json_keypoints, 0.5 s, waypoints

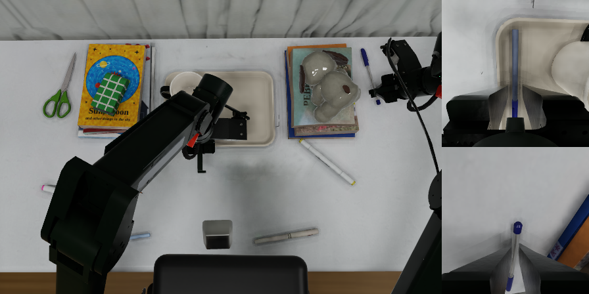R 517 -339 16, 24 33 -91, -29 92 25, 7. L 400 70 22, 16 1 -99, 99 4 16, 20. Camera 156 9 843, 26 2 -97, 2 -100 -1
{"right": {"points": [488.2, -378.3, 125.8, 521.5, -351.3, 12.9, 513.5, -326.1, 19.8]}, "left": {"points": [380.9, 68.4, 140.4, 419.7, 70.7, 25.1, 380.7, 69.2, 18.7]}}

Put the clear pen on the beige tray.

{"right": {"points": [484.1, -377.9, 156.2, 515.5, -348.0, 43.8, 509.5, -329.6, 48.9]}, "left": {"points": [375.3, 73.9, 165.3, 415.5, 75.8, 50.3, 374.6, 73.8, 43.5]}}
